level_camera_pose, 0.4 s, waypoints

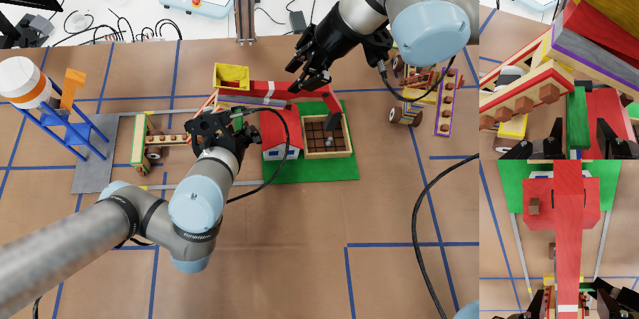R 83 533 423, -51 86 -2, 3 -1 -100, 50. L -34 629 362, 18 60 78, 95 -32 3, 34. Camera 828, -5 91 41, 100 5 0
R521633356449586498503499400050 L491657340518560578595468503034

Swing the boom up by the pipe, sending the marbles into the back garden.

R525627356449586498503499400050 L491656338518560578595468503034
